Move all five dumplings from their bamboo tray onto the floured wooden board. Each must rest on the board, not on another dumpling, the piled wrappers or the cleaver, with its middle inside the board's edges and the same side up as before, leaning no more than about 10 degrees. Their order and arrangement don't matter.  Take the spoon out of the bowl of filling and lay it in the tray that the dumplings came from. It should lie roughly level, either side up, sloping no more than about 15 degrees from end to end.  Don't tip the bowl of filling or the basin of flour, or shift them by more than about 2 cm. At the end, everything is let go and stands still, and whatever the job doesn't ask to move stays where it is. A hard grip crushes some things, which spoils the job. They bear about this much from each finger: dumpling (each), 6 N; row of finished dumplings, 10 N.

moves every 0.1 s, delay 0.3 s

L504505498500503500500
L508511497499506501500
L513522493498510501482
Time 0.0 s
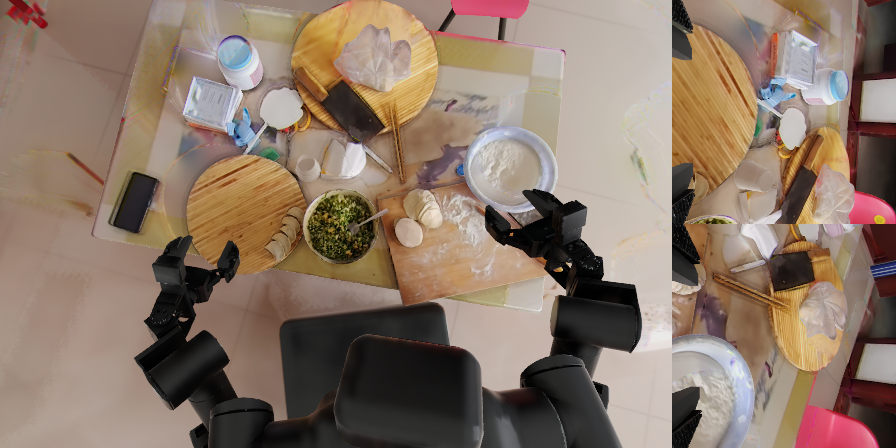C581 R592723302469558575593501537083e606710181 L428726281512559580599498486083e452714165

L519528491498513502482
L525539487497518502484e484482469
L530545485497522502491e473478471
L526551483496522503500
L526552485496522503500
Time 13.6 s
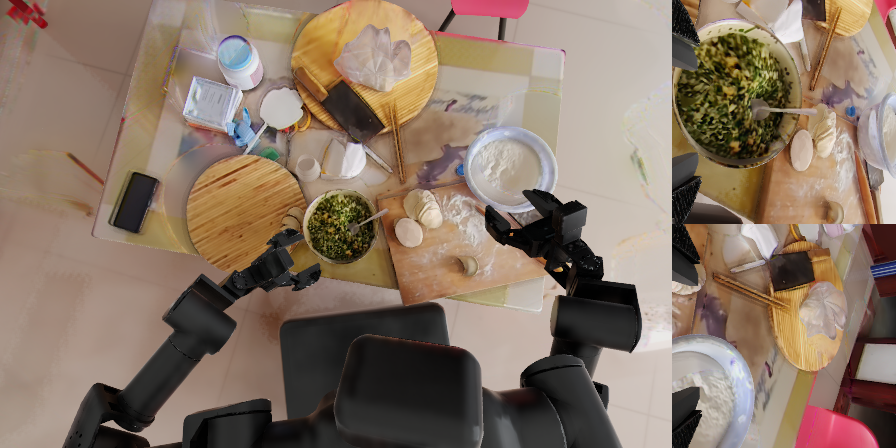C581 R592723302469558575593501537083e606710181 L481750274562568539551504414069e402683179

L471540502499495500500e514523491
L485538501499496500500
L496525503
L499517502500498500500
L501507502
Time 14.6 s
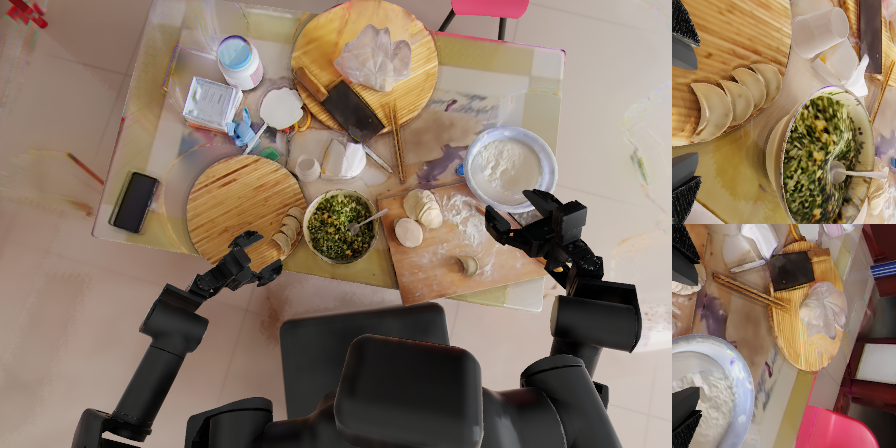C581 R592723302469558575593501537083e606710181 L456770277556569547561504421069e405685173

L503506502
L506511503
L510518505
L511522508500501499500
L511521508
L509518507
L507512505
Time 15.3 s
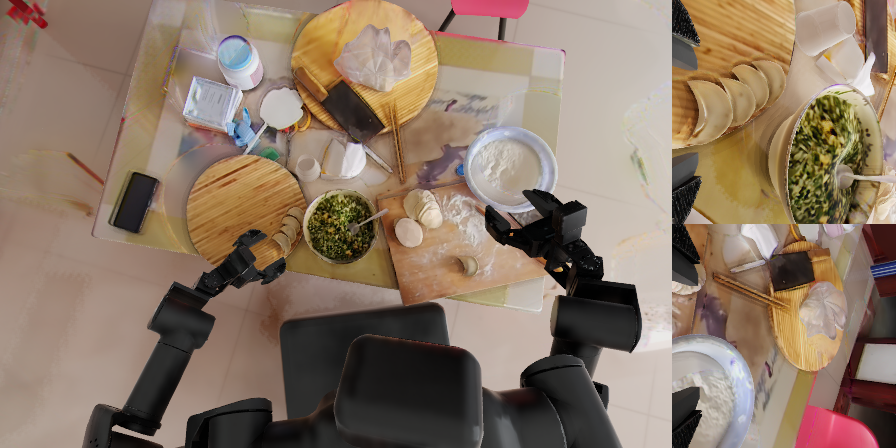C581 R592723302469558575593501537083e606710181 L458776279556569547561505421069e407689175

L505508503
L502503502
hold
hold
hold
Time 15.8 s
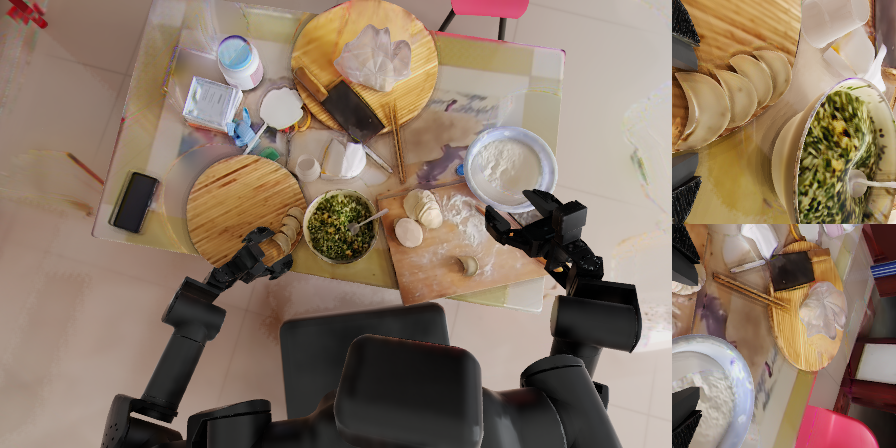C581 R592723302469558575593501537083e606710181 L462782281556568547561504420069e412695178

L500500500500500500484
L500500500500500500484
L500500500500500500487
L500501500500500500494
hold
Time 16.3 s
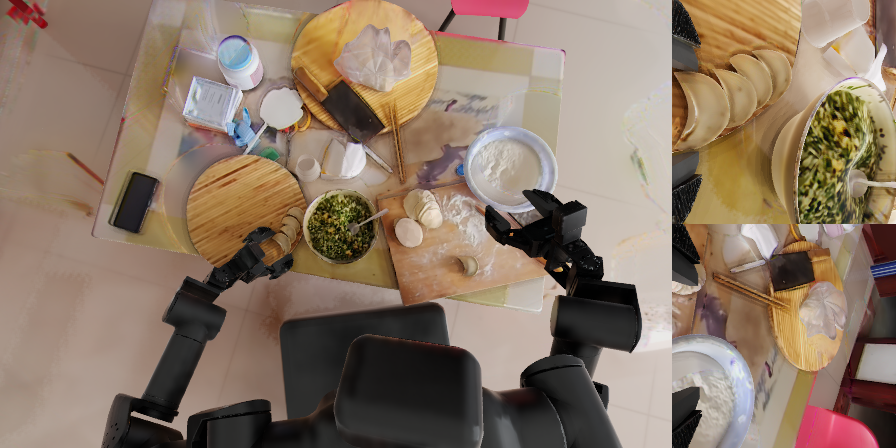C581 R592723302469558575593501537083e606710181 L462782281556568546560504420064e412696178

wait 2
L498496498
L496492497
L492484495
L490478493
L488470492
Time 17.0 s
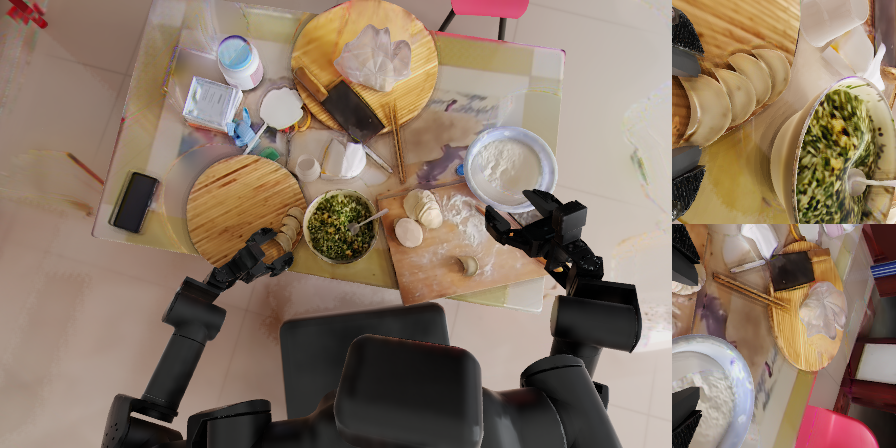C581 R592723302469558575593501537083e606710181 L462782281557568546560504420056e411694178

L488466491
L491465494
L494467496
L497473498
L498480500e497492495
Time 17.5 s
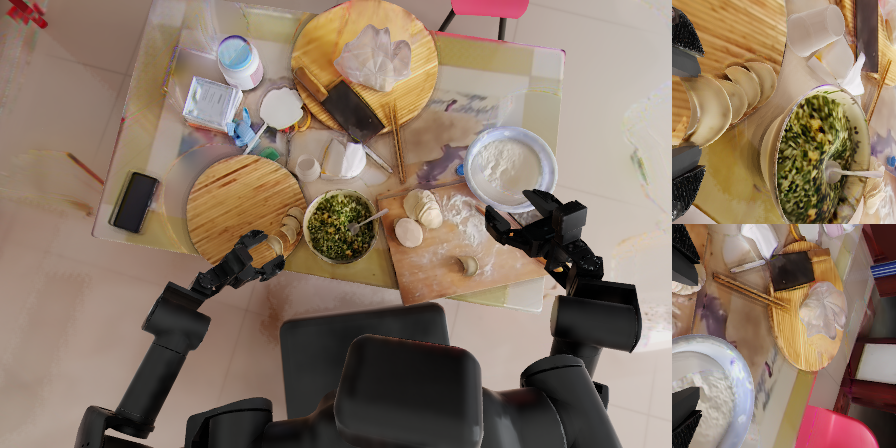C581 R592723302469558575593501537083e606710181 L457768278557568546560504420057e404685174

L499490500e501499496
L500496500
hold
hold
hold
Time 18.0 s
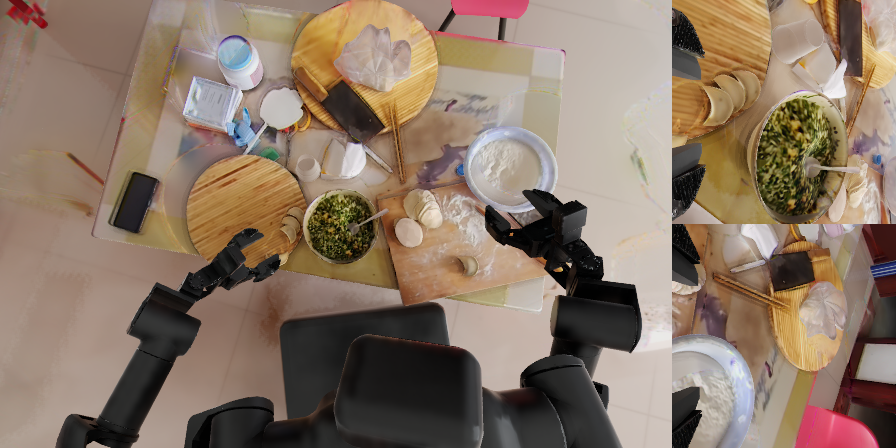C581 R592723302469558575593501537083e606710181 L456758277556568547560504420055e401679172

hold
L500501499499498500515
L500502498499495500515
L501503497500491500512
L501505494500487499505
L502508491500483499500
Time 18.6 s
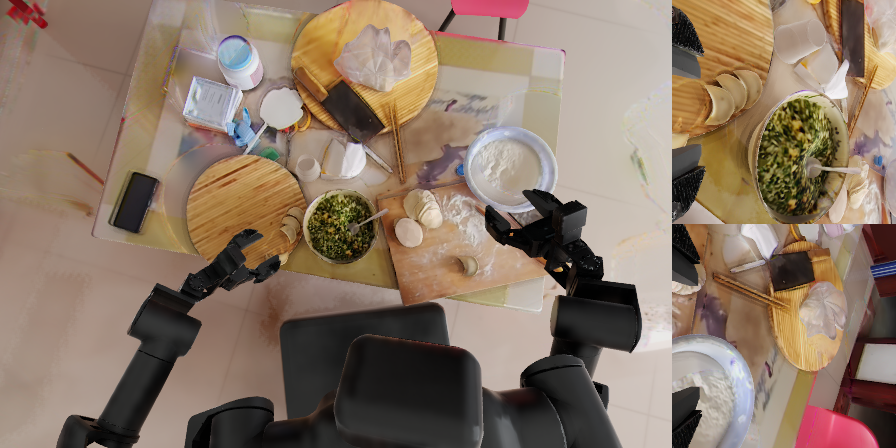C581 R592723302469558575593501537083e606710181 L456758277555569547562504422061e402679170

L501510490500480499500
L503510489500480498500
L502510490500479498500
L502510490500479499500
L504510488499480498500
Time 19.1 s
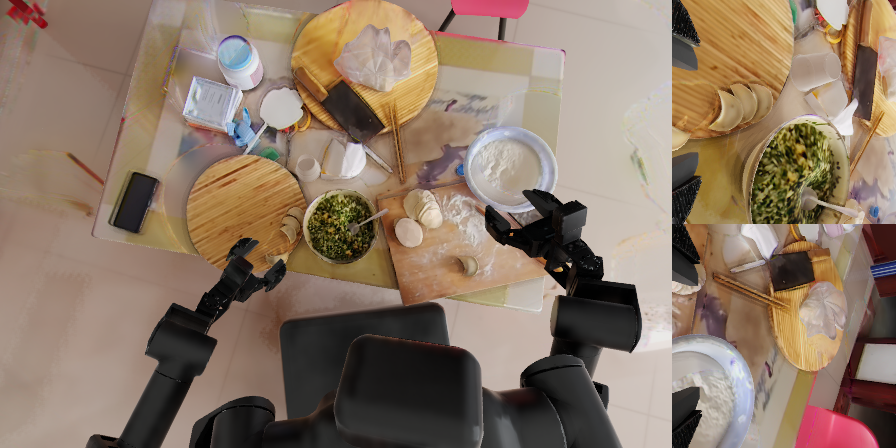C581 R592723302469558575593501537083e606710181 L456761275542568560579504439069e408683161

L505510488499480498500e541518476
L504510489500479498500e545518477
L505510490500480498500
L504509490500481499500
L504507492500485499500
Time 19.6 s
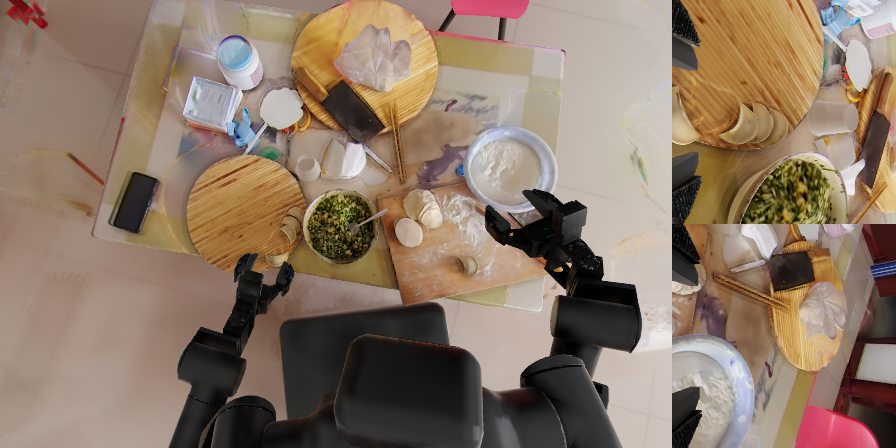C581 R592723302469558575593501537083e606710181 L455766271518567572596504472069e424691148

L505506493500488498500
L502505496499492499500
L502505496499495499500
L500502499
hold
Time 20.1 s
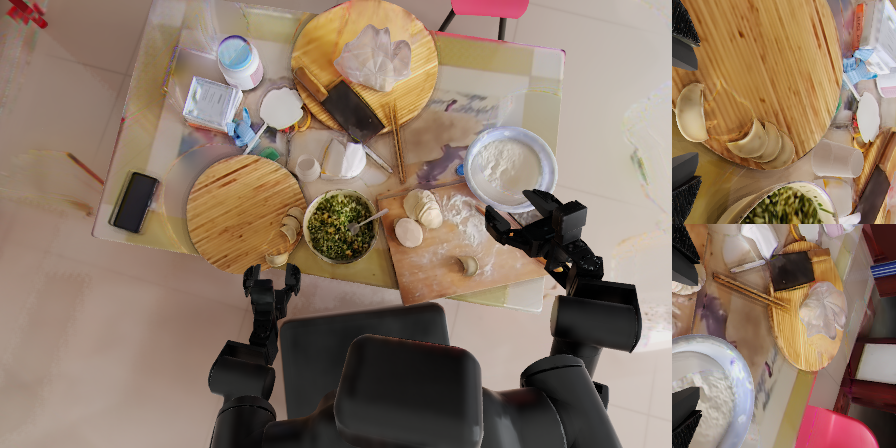C581 R592723302469558575593501537083e606710181 L456769267497566575600502503069e442696141

hold
hold
L500506502
L500512505
L500518511
L500521514500499500500
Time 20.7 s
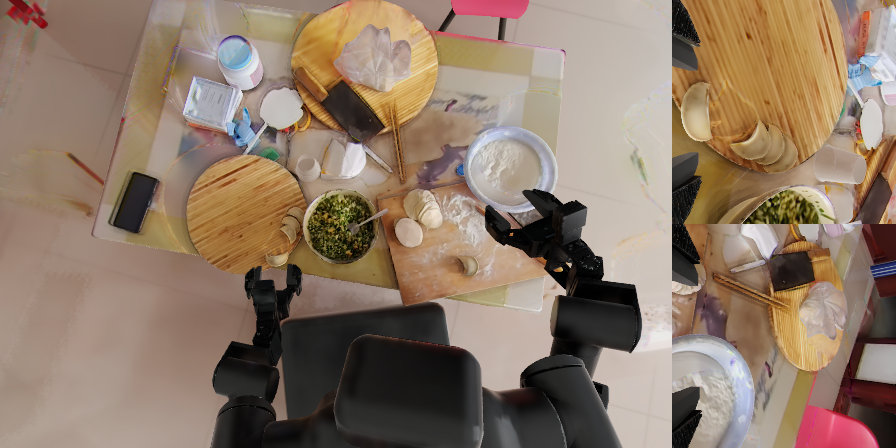C581 R592723302469558575593501537083e606710181 L456771266494567574600501507069e444697141

L500520514
L500517513
L500512509
L501507507
L501503504e494501505
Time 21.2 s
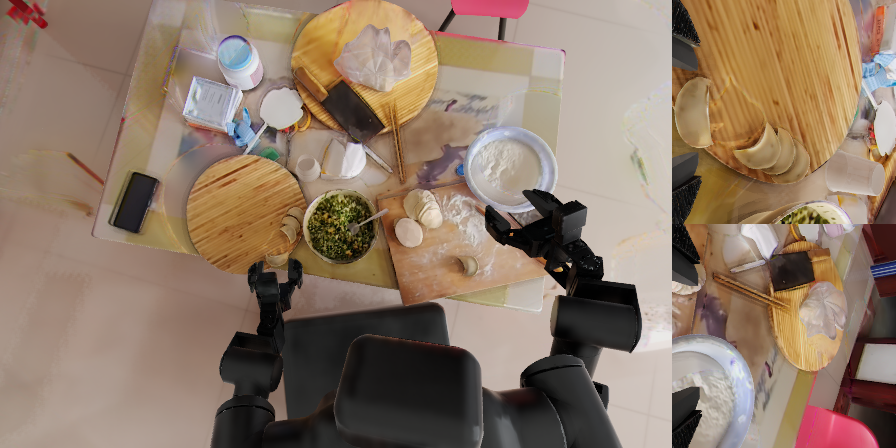C581 R592723302469558575593501537083e606710181 L456779270493567574600502508069e446702146

L501500503e494500503
hold
hold
hold
hold
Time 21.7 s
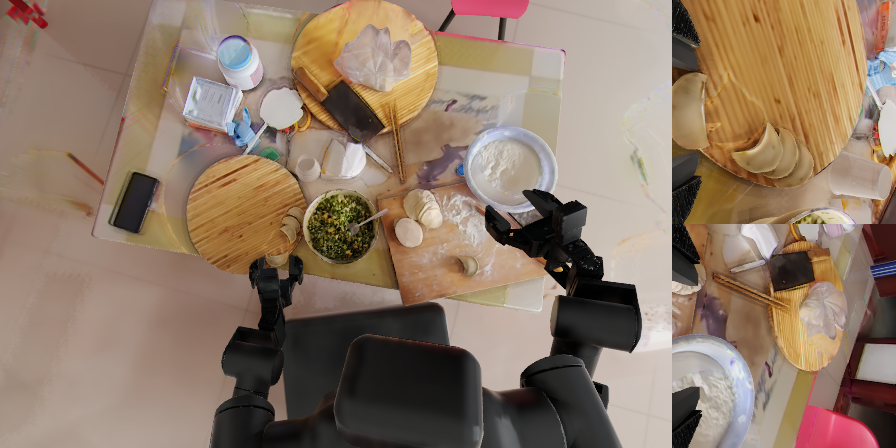C581 R592723302469558575593501537083e606710181 L456783273493567574600501508069e445704149

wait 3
L500500500500500500495
L500500500500500500495
L500500500500500500495
L500500500500500500495
L500500500500500500495
L500500500500500500495
L500500500500500500495
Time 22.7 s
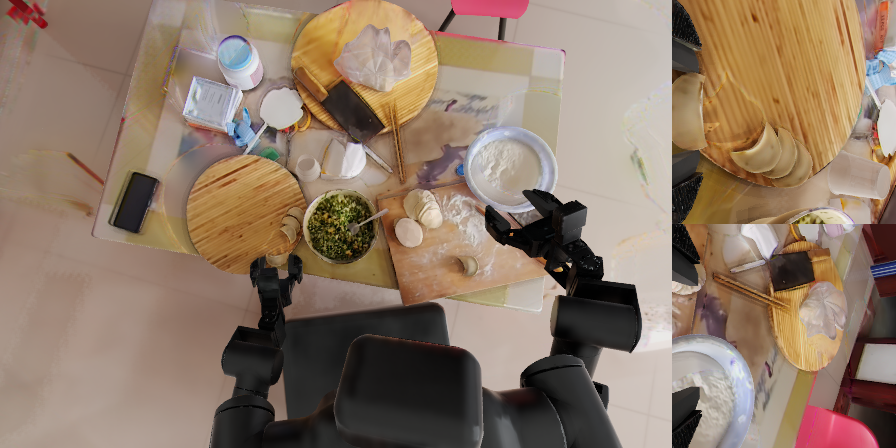C581 R592723302469558575593501537083e606710181 L456783273493567574600501508065e445704149

L500500500500500500495
L500500500500500500495
L500500500500500500495
L500500500500500500495
L500500500500500500495
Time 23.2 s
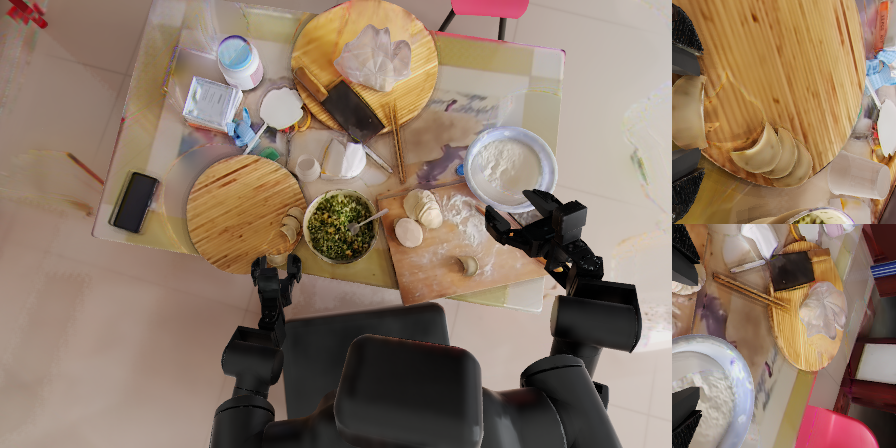C581 R592723302469558575593501537083e606710181 L456783273493567574600501508059e445704149

L500500500500500500495
L500500500500500500495
L500500500500500500508
hold
hold
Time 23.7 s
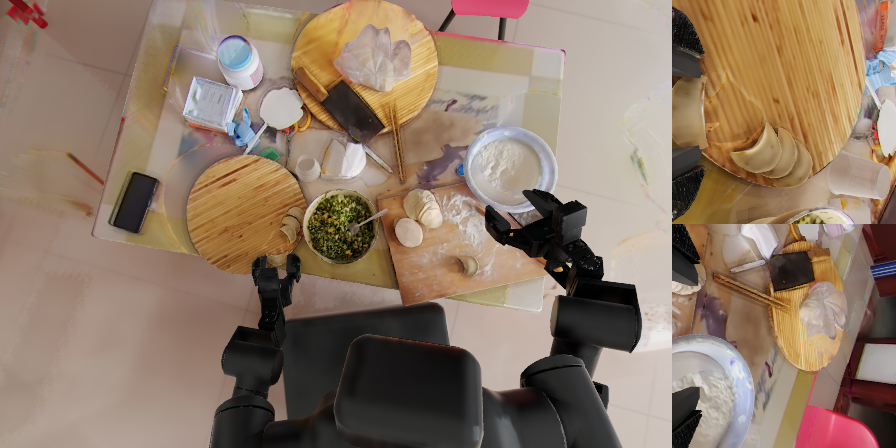C581 R592723302469558575593501537083e606710181 L456783273493567574600501508056e445704149

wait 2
L500496500
L500491500
L499482500
L498476500
L498468502
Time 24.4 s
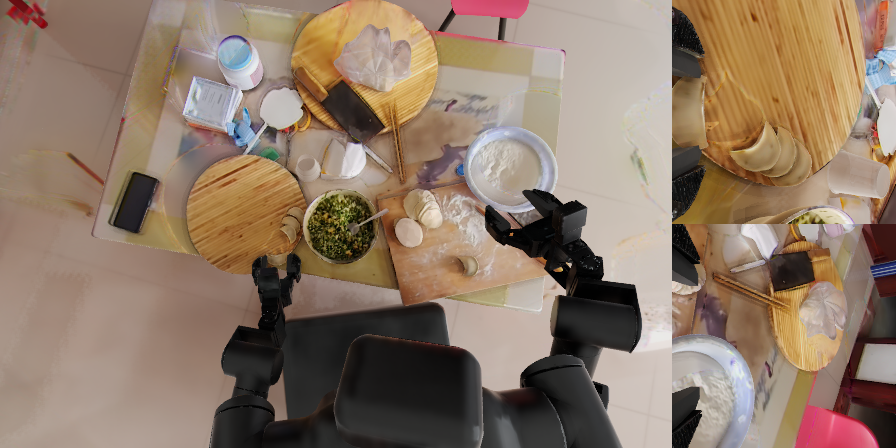C581 R592723302469558575593501537083e606710181 L456782273493567574600501508056e445704149

L498464504
L498464505
L498466505
L498473504
L498478504
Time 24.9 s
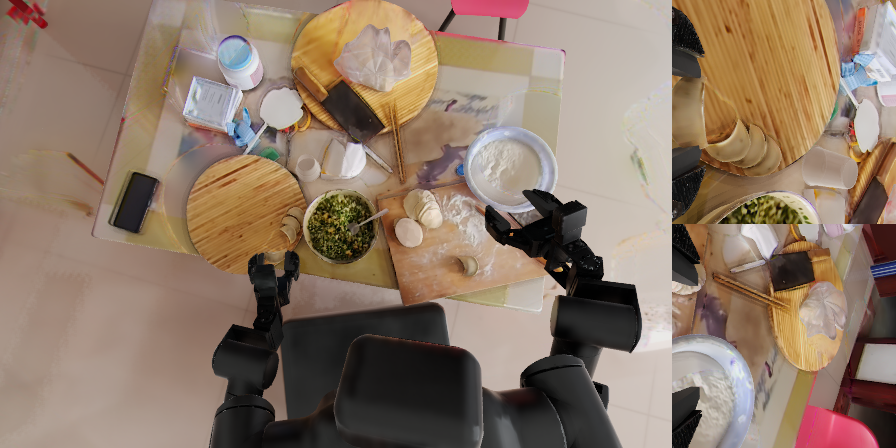C581 R592723302469558575593501537083e606710181 L456770274493567574600501508056e443702148

L498488502
L498495502
hold
hold
hold
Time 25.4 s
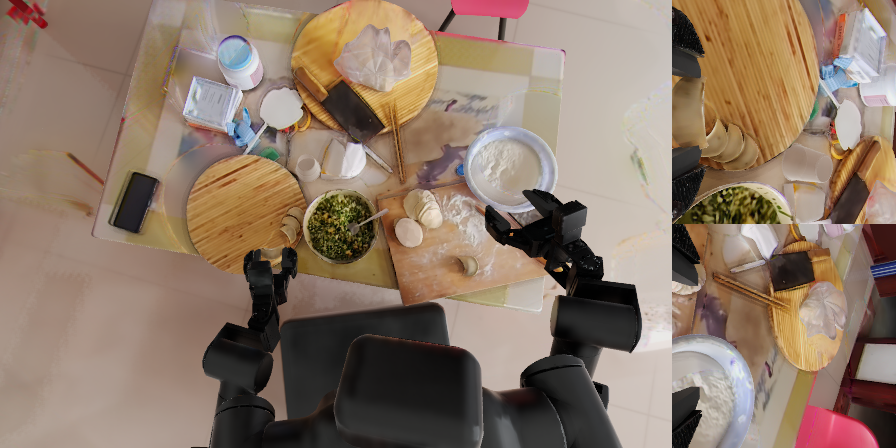C581 R592723302469558575593501537083e606710181 L456758275493567574600501508056e443703149

L508496501500503500500
L518492502500506500500
L533488504501511500500
L541487504500514500500
L553487504500518500500
L562487506500520500500
L569492504500522500500
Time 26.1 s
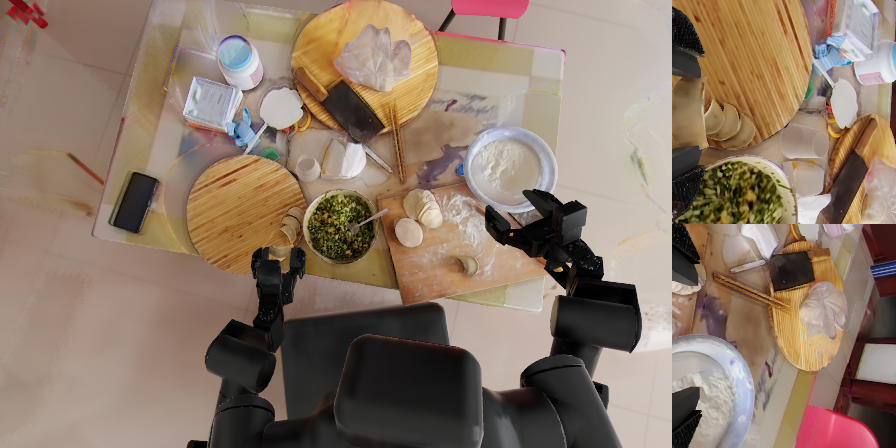C581 R592723302469558575593501537083e606710181 L462756276499567574600502500056e441703150

L571494503500522499500
L571498498500522500500e501515538
L570498495500522500500
L571499491500523500500
L570499490500523500500
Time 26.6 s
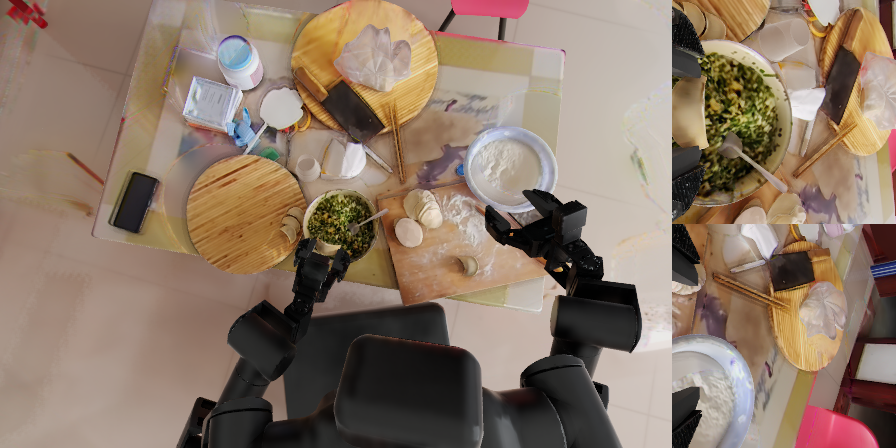C581 R592723302469558575593501537083e606710181 L496752277526568569593502463056e437710168

L570500488500522500500
L569499487500522500500
L569499485500523500500
L568500486500522500500
L567504486500522500500
